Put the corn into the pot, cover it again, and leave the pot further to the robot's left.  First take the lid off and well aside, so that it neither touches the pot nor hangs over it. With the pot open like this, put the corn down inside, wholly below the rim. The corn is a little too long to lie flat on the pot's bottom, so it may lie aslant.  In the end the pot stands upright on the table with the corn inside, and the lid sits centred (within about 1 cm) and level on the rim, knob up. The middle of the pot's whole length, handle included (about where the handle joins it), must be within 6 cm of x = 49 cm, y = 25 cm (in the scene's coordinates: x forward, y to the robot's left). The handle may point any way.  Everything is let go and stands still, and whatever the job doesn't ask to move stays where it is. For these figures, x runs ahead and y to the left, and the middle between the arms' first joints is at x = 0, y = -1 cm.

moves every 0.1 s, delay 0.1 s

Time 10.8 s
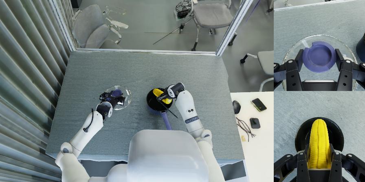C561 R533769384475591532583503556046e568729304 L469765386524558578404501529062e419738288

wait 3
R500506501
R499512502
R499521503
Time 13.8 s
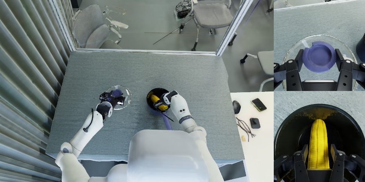C561 R532795386475591533583502555056e561727307 L469765386524558578404501529062e419738288

R502463497 L510500501500502500490
R505448493 L519501501500504500490
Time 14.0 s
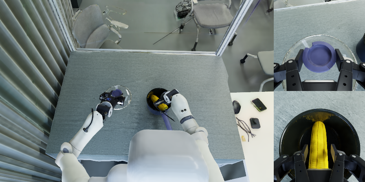C561 R532790386476591533583502556056e563727306 L469765386524558578404501529062e419738288

R509457476512506506500 L541503502500507500490
R513475458522512511500 L556504503500510500490
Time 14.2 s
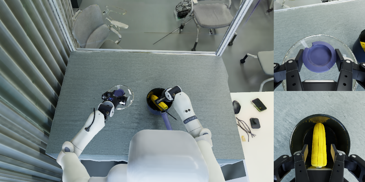C561 R532779385476591533583502555056e568728305 L472764386527558577405501532062e421738289

R518497437526515513514e548560406 L568502504500513500490
R518503432528517515514e537552392 L569502505500513500490
